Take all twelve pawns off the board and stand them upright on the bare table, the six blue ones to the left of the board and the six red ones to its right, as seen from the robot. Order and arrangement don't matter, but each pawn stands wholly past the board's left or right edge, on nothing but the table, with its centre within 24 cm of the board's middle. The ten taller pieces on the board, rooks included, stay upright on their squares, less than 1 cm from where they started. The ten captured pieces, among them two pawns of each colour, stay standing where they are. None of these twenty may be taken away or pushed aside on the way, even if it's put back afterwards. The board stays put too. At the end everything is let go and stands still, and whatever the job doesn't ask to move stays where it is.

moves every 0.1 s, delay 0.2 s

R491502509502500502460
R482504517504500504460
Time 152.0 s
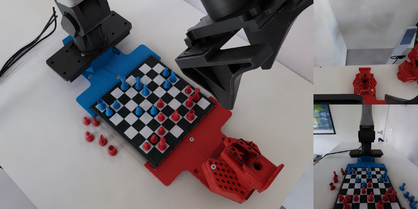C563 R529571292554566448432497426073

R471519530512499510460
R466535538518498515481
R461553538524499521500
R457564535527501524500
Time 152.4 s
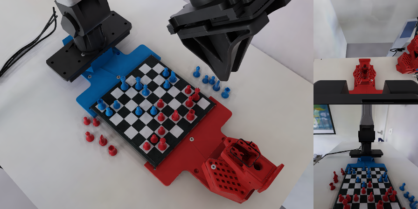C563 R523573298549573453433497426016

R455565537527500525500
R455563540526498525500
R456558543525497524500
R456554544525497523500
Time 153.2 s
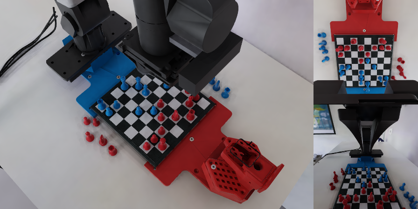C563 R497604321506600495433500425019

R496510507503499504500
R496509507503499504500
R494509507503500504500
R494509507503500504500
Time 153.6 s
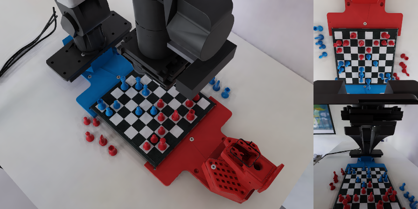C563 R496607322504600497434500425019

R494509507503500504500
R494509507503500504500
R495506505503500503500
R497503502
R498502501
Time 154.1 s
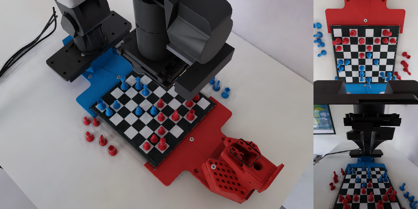C563 R495608324502600499434501425019

hold
hold
hold
hold
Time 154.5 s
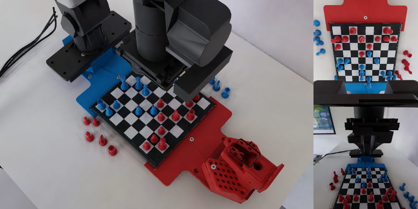C563 R495609324500600501434501425019

R497502493499501499500
R493504486
R491523476498504498500
R491541471497505498500
R489544478499504500500
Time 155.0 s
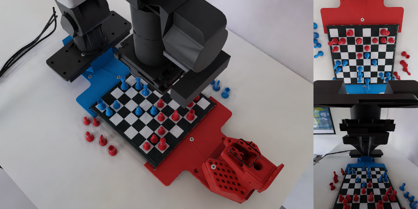C563 R494611321502600499432500427019

R487537486501503502500
R495522494
R502512501
R504504503
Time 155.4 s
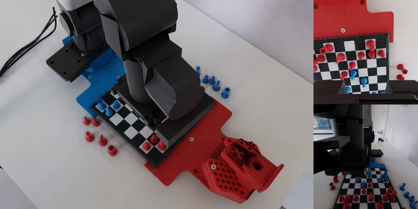C563 R492624314503600496427500432019

R503501502
hold
hold
hold
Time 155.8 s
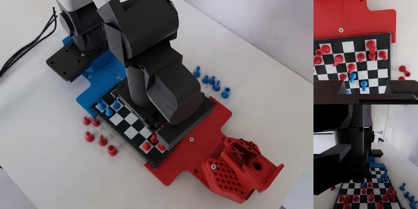C563 R492626314502600497427500432019

hold
hold
hold
hold
hold
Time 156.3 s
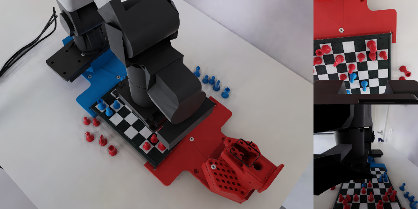C563 R493626314502600497427499432019

R501505500502499500500
R502510500503499501500
R501513501504499502500
R501512502504499502500
R500508502
R500505501
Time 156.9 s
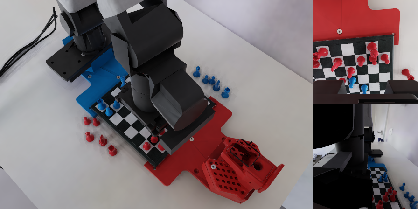C563 R493630314501600499427500432019

R500503501
R501502501
hold
hold
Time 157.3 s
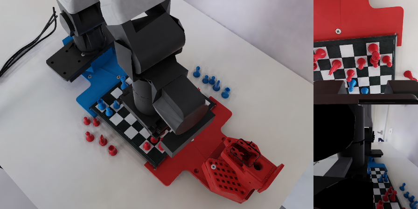C563 R493631314500600500427500431019

hold
R500501501501499500481
R500500501501499500481
R501487501497501497494
R501475501494502494495
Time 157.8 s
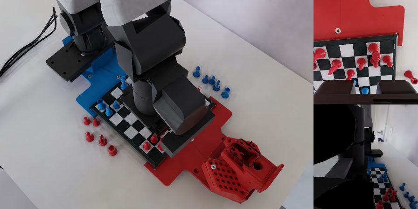C563 R493631314500600500427500431005

R513453505492503492495
R525439510492505491495
R542444528496503492495
R553453544498502493495
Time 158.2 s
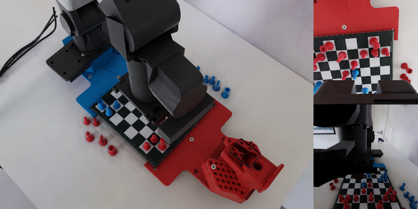C563 R493623317502600497428500431005

R558483558502498497495
R561507561503497500495
R540539549504497504495
R518559539503498506495
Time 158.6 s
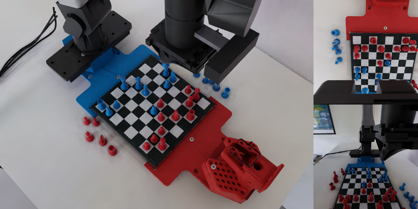C563 R509613333505600497436501423005

R499555522502500506495
R490543512502500506495
R496522502
R499510501
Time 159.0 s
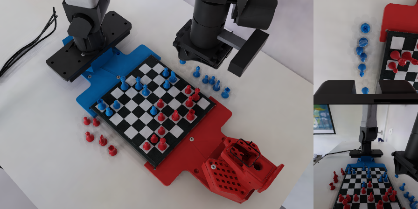C563 R517631345501600500441500419005

R499503501
hold
hold
hold
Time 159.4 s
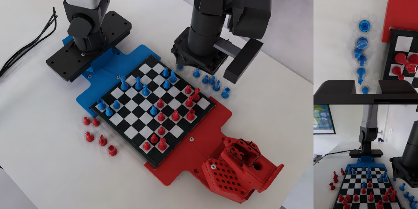C563 R516635345500600500441500419005

hold
R500500500500501500514
R501500500500501500509
R501486500499499496508
R500472499499498492500
R503451485497497489500
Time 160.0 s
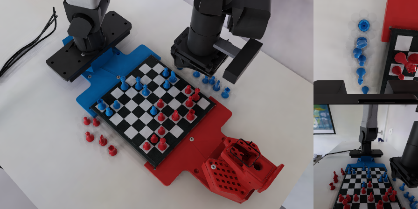C563 R516635345500600500441500420015

R506439470496497488500
R499449452495497491500
R492462441494497492500
R481487437496499498500
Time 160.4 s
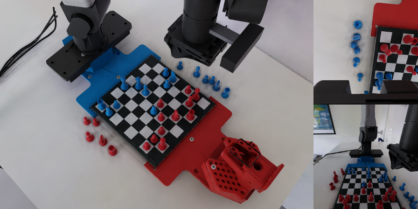C563 R514622341506600498440502420012

R479503435497500501500
R478519452500500503500
R476529470503501505500
R485522491503499504500
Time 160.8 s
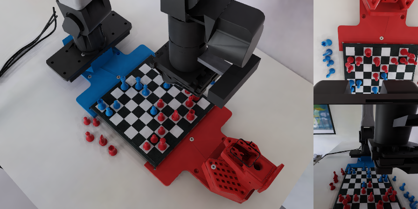C563 R508620322506600495434501425012

R493514505503499503500
R501504504
R502500502
hold
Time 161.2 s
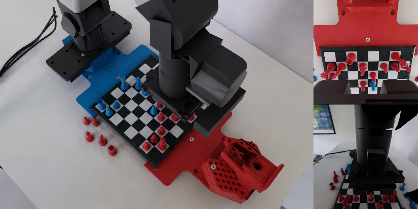C563 R504626318502600498433500426012

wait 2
R501505502501499501500
R502510503
R501513502502499502500
R499512502503499503500
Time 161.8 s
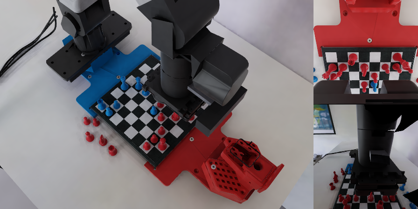C563 R504627318503600498434500425012

R499509501
R500506500
R501502500
hold
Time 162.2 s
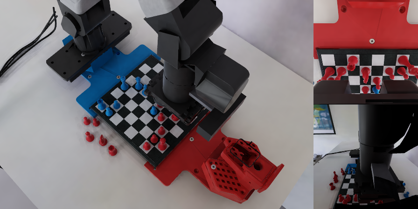C563 R504631319500600500434500425012

hold
hold
R500501500500500500487
R500500500500500500487
R500487500498500497495
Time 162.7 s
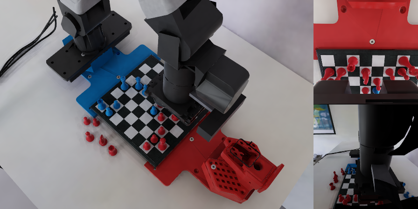C563 R504631319500600500434500425009

R500474500495499494495
R501455488492499491495
R503444476491498490495
R490462458495500496495
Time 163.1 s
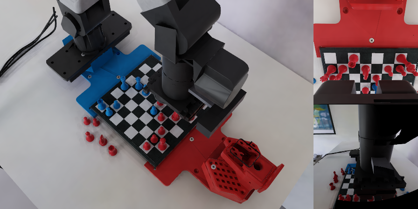C563 R504627319502600498434500425005

R476482443498502501495
R459495434502506504495
R452499430503508504495
R458518444502508502495
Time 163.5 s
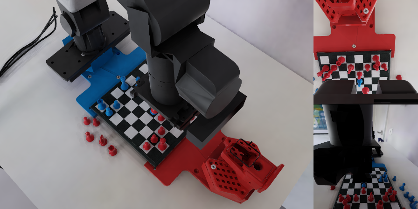C563 R499618307504600495430500428005

R466539462502506502495
R480545485503502502495
R489540499503501502495
R499523505
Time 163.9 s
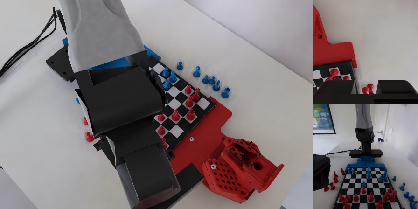C563 R487627289501600498422500437005

R504511504
R504503502
R502501501
hold
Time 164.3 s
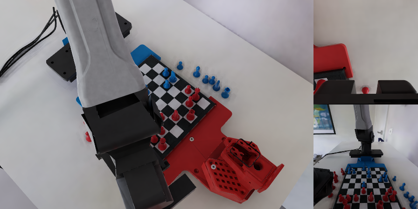C563 R487635290500600501422501437005

hold
hold
hold
hold
R499501500500500500514
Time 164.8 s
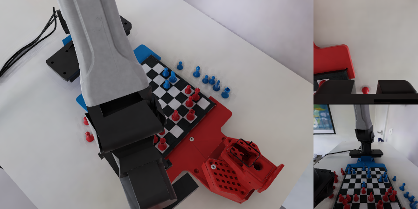C563 R487635291500600500422501437005

R499500500500500500510
R499484500497500499509
R500468499493501497500
R508450493489502496500
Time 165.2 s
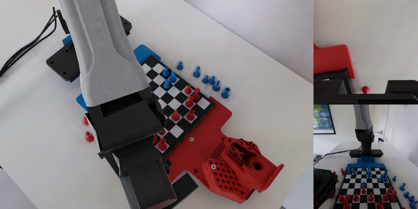C563 R487635291500600500422501438016

R518439486487503494500
R528462491493502496500
R535485499498501498500
R526506512503500501500
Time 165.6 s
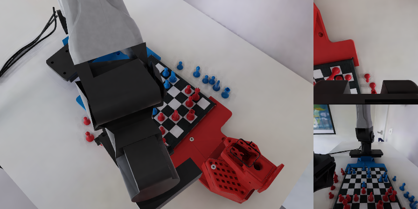C563 R489623291503600495421499439013

R516517516505500502500
R506514511503500501500
R502510506
R501503502
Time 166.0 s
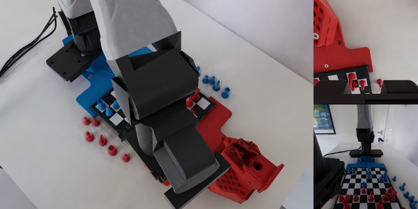C563 R497625294502600497422500437013

hold
hold
hold
R501505501501499501500
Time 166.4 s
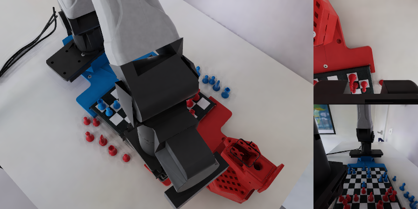C563 R497627295502600498422500438013

R501510502
R501513502502499502500
R500512502503499502500
R500508501
R500505500
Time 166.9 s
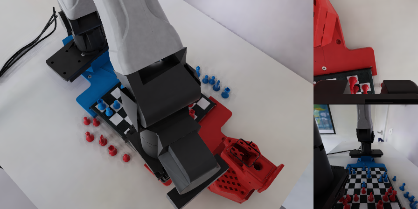C563 R497630295501600499422500437013

R501502499
hold
hold
hold
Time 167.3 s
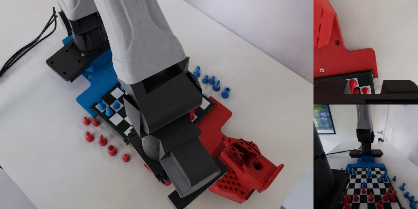C563 R497632295500600501422501437013

hold
R500500500500500500486
R500499500500500500486
R500484500497500498495
R500469499493500496495
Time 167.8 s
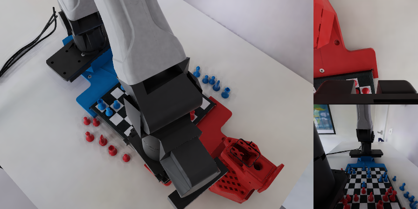C563 R498632295500600501422501437005

R497455488490501495495
R494446476488501494495
R474468468495506498495
R453488463501512501495
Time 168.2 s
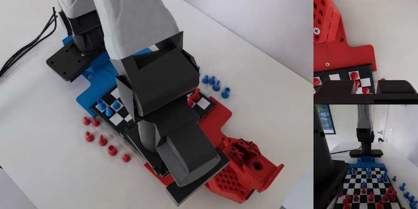C563 R497625296502600497422500437005

R446516475505513502495
R450536488506511502495
R472539497504505501495
R487535504503502501495
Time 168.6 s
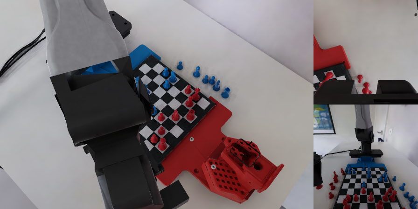C563 R484624286501600497414500449005

R501522504
R507511504
R507503502
R504500501
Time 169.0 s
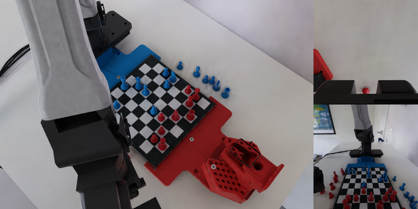C563 R480635286500600500412501452005

hold
hold
hold
R500500500500500500514
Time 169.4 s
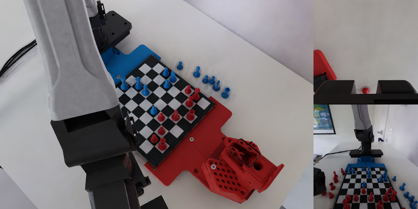C563 R481635287500600500412500452005

R500499500500500500510
R500483499497500499509
R500467498493500498500
R498456506492497498500
R497452513493495498500
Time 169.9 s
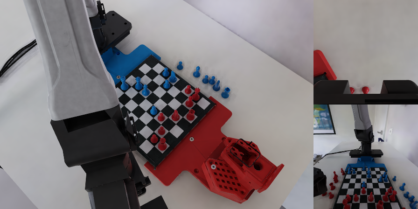C563 R481634287500600500412500452013

R495469527494494499500
R496486536494492499500
R493496551498492500500
R491498555500493500500
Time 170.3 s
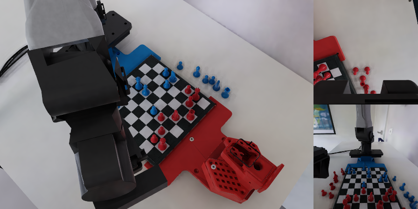C563 R480623294502600494413499450013

R494501539497496499500
R498504524495498498500
R500508511498499499500
R500511507502500501500
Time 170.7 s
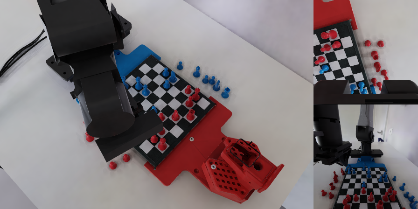C563 R477623311503600494416499445013

R500507503
R500504503
hold
hold
